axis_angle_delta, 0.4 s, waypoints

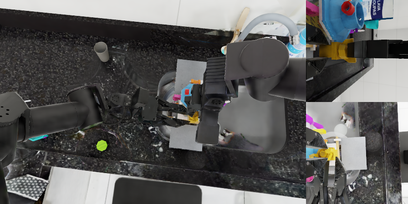R 363 -65 191, 0 1 -100, 5 100 1, 18. L 361 -41 124, -1 -96 -28, -100 1 0, 25. Camera 160 48 884, 31 4 -95, 12 -99 0

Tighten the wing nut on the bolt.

right position: -0.4 0.0 0.0; rotation: 0.01 -0.01 -1.00 17.3; gripper: 1.8
left position: -0.1 0.1 -0.2; gripper: 1.0
